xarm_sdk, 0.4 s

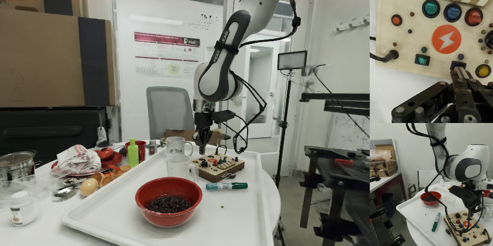R 557 -188 68, 1 -2 -100, 24 97 -2, 0. Camera 350 487 312, 38 -91 -17, -92 -39 1
arm.set_servo_cartesian([557.2, -188.4, 68.0, -179.0, 0.8, 165.9])
arm.set_gripper_position(0)

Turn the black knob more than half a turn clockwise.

arm.set_servo_cartesian([534.3, -154.3, 88.9, -180.3, 0.1, 189.4])
arm.set_gripper_position(407)
